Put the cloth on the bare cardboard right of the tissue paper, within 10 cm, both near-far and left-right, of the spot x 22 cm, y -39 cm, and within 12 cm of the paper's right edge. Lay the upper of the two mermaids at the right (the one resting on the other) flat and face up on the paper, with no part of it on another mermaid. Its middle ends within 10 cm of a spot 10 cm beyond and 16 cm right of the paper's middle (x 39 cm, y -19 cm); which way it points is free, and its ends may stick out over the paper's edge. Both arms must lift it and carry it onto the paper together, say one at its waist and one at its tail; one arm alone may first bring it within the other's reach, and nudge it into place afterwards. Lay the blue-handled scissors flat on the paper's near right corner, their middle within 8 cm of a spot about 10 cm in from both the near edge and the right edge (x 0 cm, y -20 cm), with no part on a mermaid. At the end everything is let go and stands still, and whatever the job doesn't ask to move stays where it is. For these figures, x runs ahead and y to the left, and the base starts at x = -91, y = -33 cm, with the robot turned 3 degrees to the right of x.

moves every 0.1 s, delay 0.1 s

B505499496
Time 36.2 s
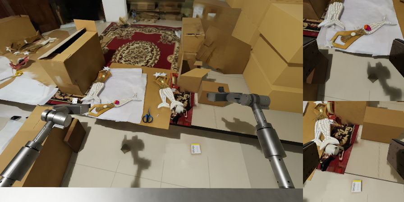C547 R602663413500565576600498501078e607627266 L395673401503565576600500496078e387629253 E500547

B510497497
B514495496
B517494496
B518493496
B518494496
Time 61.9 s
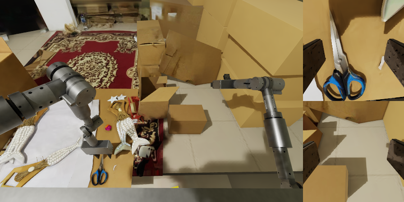C547 R605636419499566576600498503078e613621278 L432721342506600501600494501066e447556332 E500547

L487494478499496504500e510495495
L489495483499497504500e508497496
L492496488500498503500e506497497
L496498494e503499498
L498500498e501500499
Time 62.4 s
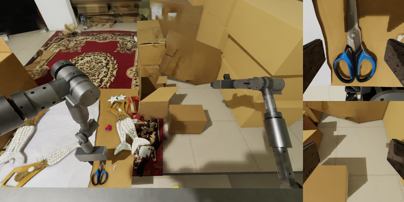C547 R605636419499566576600498503078e613621278 L427718333500600500600500506066e451554330 E500547

hold
hold
hold
hold
L500508502500500501476
L500516503500500501476
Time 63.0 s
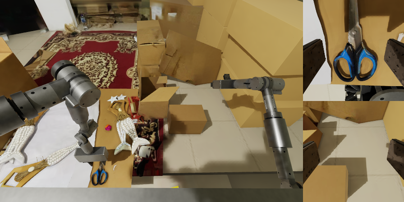C547 R605636419499566576600498503078e613621278 L428719334500600501600500506051e451556330 E500547

L500519502500500500492
L499519501e495518497
L499517501
L499509500
L500507499
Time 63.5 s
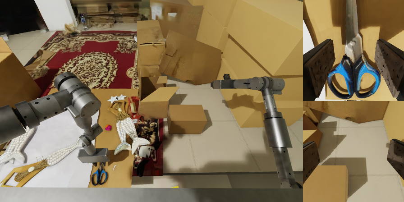C547 R605636419499566576600498503078e613621278 L428727335499600501600500506044e450563328 E500547

L500509500
L500509499e494507501
L500505499e493503504
L499504500
L499505500
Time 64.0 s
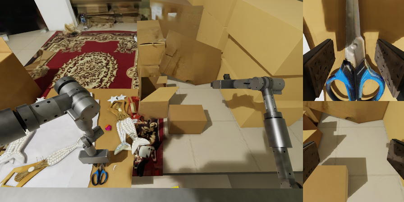C547 R605636419499566576600498503078e613621278 L428730335499600501600500505044e449565327 E500547

L500506500
L500505500
L500504499
L500504499e495503502
L500503500500500500464e495501503
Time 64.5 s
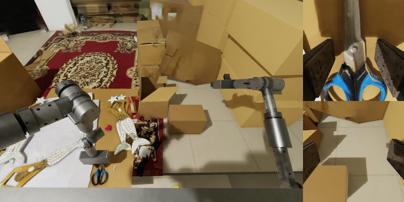C547 R605636419499566576600498503078e613621278 L427733335499600501600501505044e448567327 E500547

L500501500500500500464
L500501500500499500482
L500501500500499500483
L500500500500500500484
L500500500500500500484
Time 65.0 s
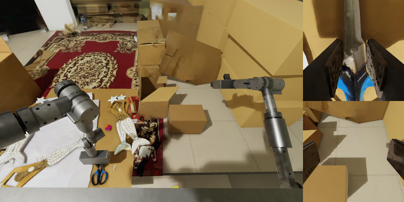C547 R605636419499566576600498503078e613621278 L427733335499600501600501506024e447567328 E500547

hold
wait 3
L500491500
L500482500
L486477501
L474476501
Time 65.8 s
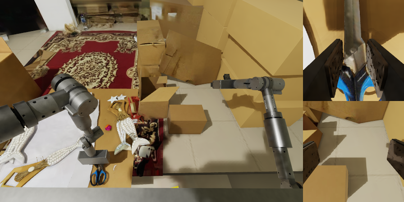C547 R605636419499566576600498503078e613621278 L426727334500600500600500504024e440562332 E500547

L467486499
L466496499e433495518
L468501496e448501509
L468501496
L465501497
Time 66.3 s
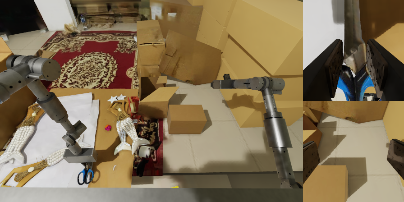C547 R605636419499566576600498503078e613621278 L408723334499600501600501506024e411556342 E500547

L467501497
L472504497
L476506497
L481505496
L486504497
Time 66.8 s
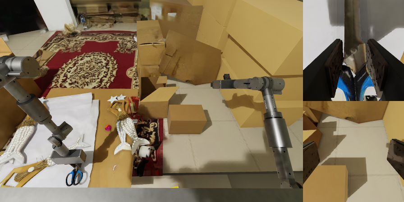C547 R605636419499566576600498503078e613621278 L393725332498600501600502506024e396558342 E500547

L491507499
L495509499
L498507499
L499506499
L499506499
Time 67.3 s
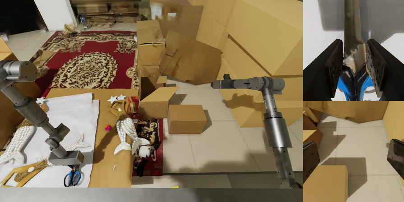C547 R605636419499566576600498503078e613621278 L391728332499600501600501506024e394561341 E500547

L499506499
L500506499
L500506499
L500505500
L500503500
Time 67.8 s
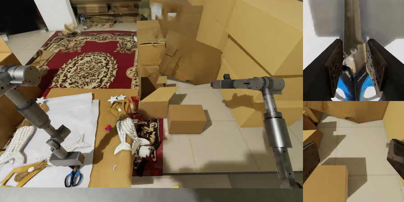C547 R605636419499566576600498503078e613621278 L391731332499600501600501506024e395563340 E500547

hold
hold
hold
L500500499499501499514
L500500499499501499512
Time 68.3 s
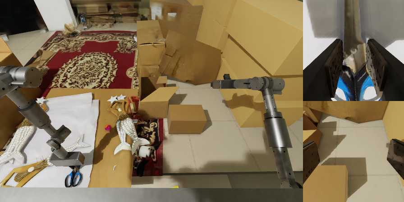C547 R605636419499566576600498503078e613621278 L391731331500600500600500505032e395562341 E500547

L500489500500500500540
L500479500500500500540
L506467506501500500524
L512461508
L521475514502498500500
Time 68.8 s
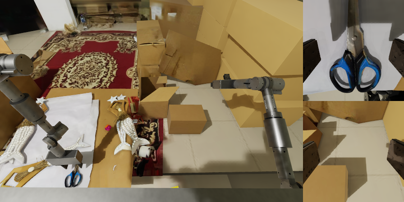C547 R605636419499566576600498503078e613621278 L392718331499600500600501506077e393554343 E500547

L527491520504496500500
L530497520504496500500
L519498512502498500500
L520499512503499501500
L526499516504497501500
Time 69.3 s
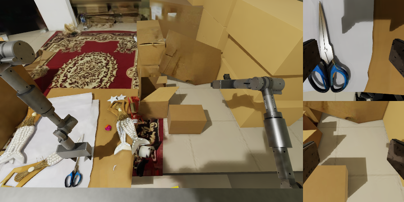C547 R605636419499566576600498503078e613621278 L404716340496600507599503512077e399549344 E500547

L531499518503497500500
L519500512502498500500
L520500512502498500500
L526500517503497501500
L529500518504497501500
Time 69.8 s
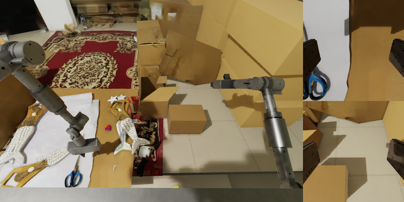C547 R605636419499566576600498503078e613621278 L418715349495599512598502519077e408549344 E500547

L520500512
L519500511502499500500
L526499517503497501500
L530499520504497501500
L520500512503499500500
